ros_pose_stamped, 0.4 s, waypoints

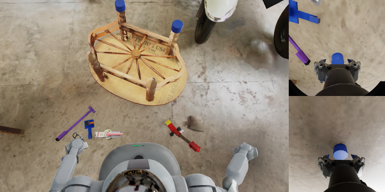R 129 -813 68, -3 -50 -86, 100 -7 0, 96. L 125 496 88, -19 40 -90, -90 -43 0, 94. Camera 149 -5 1426, 31 -3 -95, -1 -100 2
right_pose: {position: {x: 0.1290, y: -0.8128, z: 0.0684}, orientation: {x: 0.707, y: 0.657, z: -0.189, w: 0.179}}
right_gripper: {position: 0.0961}
left_pose: {position: {x: 0.1248, y: 0.4957, z: 0.0882}, orientation: {x: -0.823, y: 0.520, z: 0.194, w: 0.122}}
left_gripper: {position: 0.0940}

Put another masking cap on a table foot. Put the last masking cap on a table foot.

right_pose: {position: {x: 0.1290, y: -0.8129, z: 0.0685}, orientation: {x: 0.708, y: 0.657, z: -0.188, w: 0.178}}
right_gripper: {position: 0.0963}
left_pose: {position: {x: 0.1013, y: 0.5302, z: 0.0721}, orientation: {x: -0.850, y: 0.456, z: 0.234, w: 0.121}}
left_gripper: {position: 0.0942}
